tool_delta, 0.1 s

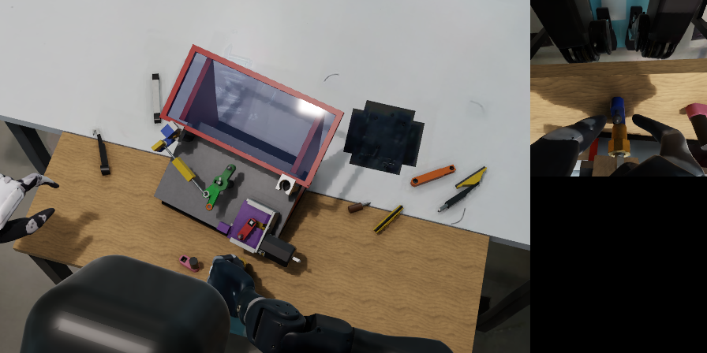R -54 1292 374, 16 87 46, -95 1 31, 24, tips 1 91 168, 1 137 181, -12 97 120, -32 101 120, -51 103 119. L -343 1099 460, 65 68 34, 19 -58 79, 34, tips -13 107 156, -14 163 161, 5 116 106, 20 117 104, 41 119 105. Camera 1315, 0 91 41, 100 0 0

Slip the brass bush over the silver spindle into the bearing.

R497500499500500502506t500500500i500500500 L500500500500500500505t500501500i500499500m500500500
